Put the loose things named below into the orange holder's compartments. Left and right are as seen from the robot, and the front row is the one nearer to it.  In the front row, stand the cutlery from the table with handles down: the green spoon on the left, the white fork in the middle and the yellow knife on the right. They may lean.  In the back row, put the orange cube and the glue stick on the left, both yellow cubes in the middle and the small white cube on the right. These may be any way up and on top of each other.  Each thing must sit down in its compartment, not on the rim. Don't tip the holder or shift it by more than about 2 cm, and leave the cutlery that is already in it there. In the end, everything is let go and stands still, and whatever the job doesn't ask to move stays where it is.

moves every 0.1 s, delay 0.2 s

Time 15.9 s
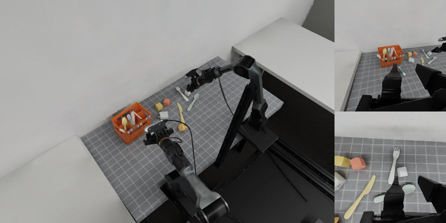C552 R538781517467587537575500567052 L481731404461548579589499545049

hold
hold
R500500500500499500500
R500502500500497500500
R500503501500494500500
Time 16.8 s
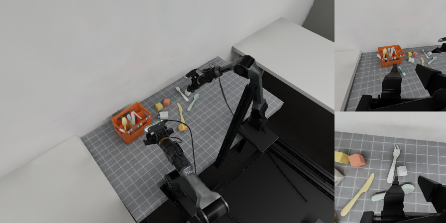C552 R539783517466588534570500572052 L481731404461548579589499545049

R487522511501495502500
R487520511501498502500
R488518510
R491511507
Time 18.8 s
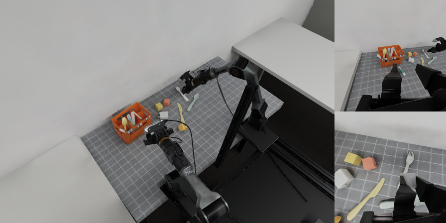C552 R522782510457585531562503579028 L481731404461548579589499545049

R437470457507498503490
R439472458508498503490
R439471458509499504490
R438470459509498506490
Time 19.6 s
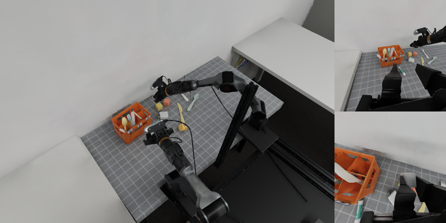C552 R476762482443572540555498583028 L481731404461548579589499545049

R444472456507493516490
R458484466505494513490
R472496475504495508490
R487511487502497502490
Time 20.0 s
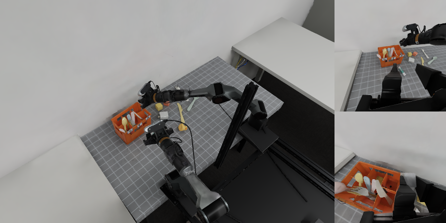C552 R456755468428557539548501588028 L481731404461548579589499545049

R494519495500499499490
R498521499500500498490
R498520500499500498490
R499514500
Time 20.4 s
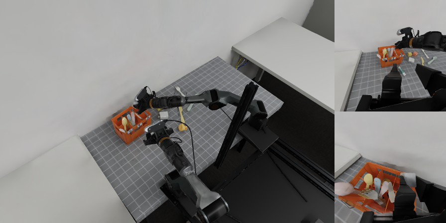C552 R453761465427557538546500589028 L481731404461548579589499545049

R499508500499500499490
hold
R499498501
R500497501
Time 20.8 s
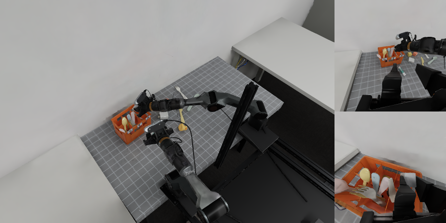C552 R453766464428559537546500589027 L481731404461547579589499545049

R501496502
R501497503
R501497502
R501497502
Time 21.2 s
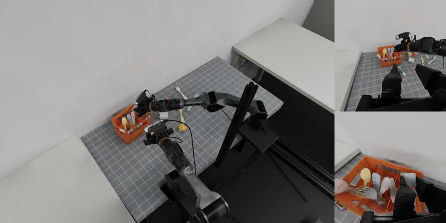C552 R453766464428558537546501589027 L481731404461547579589499545049

R501497502
R500498501
R500498500
R500498500
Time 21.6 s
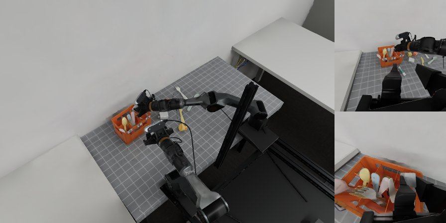C552 R453766465428559537546500589027 L481731404461547579589499545049

hold
hold
R498499501
R497500502
R497500501
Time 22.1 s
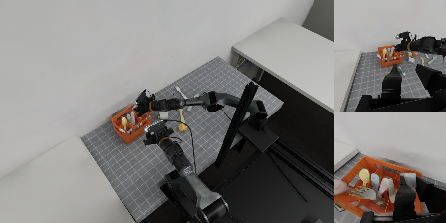C552 R453766465428559537546500589027 L481731404461547579589499545049

R499504501
R500506501500500499514
R501506500500500499506
R500505500
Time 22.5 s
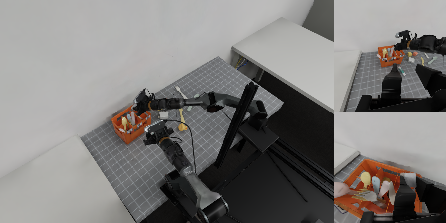C552 R452764465428558537546501589028 L481731404461547579589499545049

R500505500
R501500500
R501494501
R508487508498502496500
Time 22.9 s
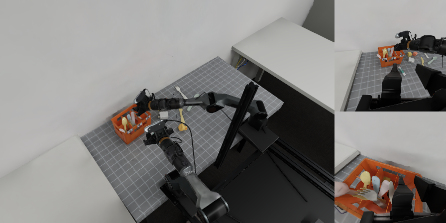C552 R452765465428558537546500589033 L481731404461547579589499545049

R515481515495504494500
R534486528490508489505 L502502506498502499500
R548489537487511486505 L504504511496504498500
R562496543485513484507 L510510528491509496505
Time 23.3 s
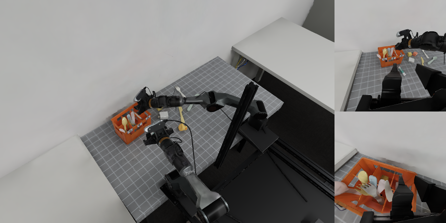C552 R457762468434565537549501587035 L481731404461548579590499544049

R570502544485513484500 L515516541487513494505
R575504540486512485506 L518521553484514494506
R576503536488511487500 L519524560483515494500
R576502533490510490506 L519527565484513495500
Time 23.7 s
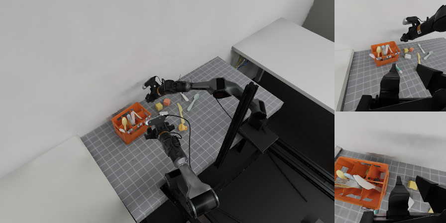C552 R478760483452581534563505578043 L486736415475560576595498533055

R577502532491509492500 L518529567484513497500
R576502532492509493500 L518531570486511498500
R575502532493509495500 L516533571487510498500
R574503532494509496500 L515534571489508499505
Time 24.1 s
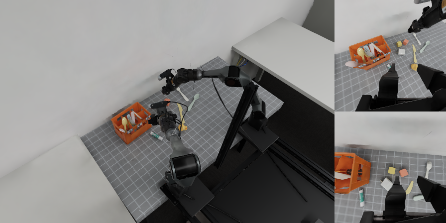C552 R505761495466589529573505568049 L492746437489576564598498519056

R573504532495510496500 L514535571490507500505
R568505531496510496500 L514538569492506500500
R563505530496510496500 L513540568493505500500
R546503522497507497500 L512541567494504501500
